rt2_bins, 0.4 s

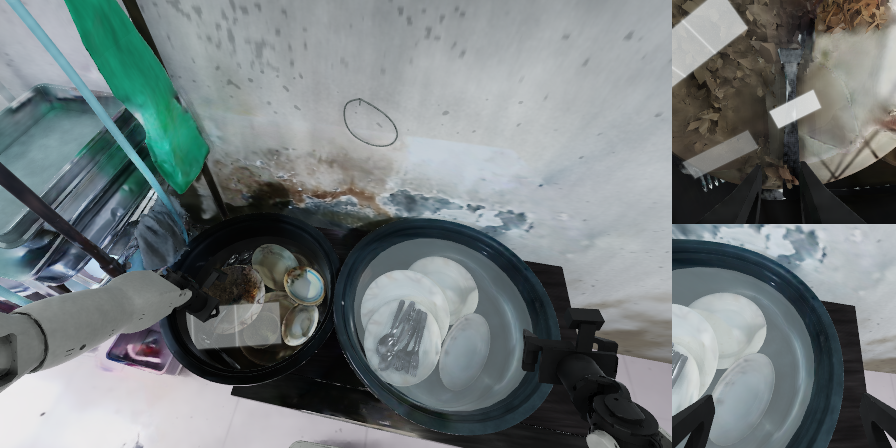R 391 -305 1099, 78 -10 -62, 1 -99 17, 89. L 445 473 785, 10 -13 -99, -38 -92 8, 24. Base. Head 8 55. Camera 151 67 1723, 57 8 -82, 14 -99 0

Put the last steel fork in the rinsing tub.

0 128 128 128 128 128 128 2 128 118 109 137 126 128 184 128 128 128 128 128
